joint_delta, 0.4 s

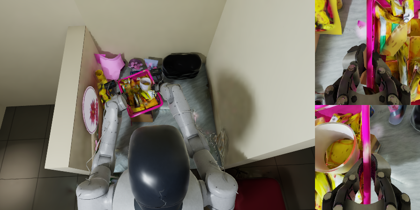R joints -35 -94 68 -60 -65 6 61, 643 -6 249, 57 39 -72, 32 -92 -24, 14. L joints 53 -84 -76 -89 77 36 -76, 582 203 252, 61 2 -79, 32 -92 22, 10. Camera 34 -15 1384, 38 0 -92, -5 -100 -2

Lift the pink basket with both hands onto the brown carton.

R499497499506498498494486 L504500497504495497506490
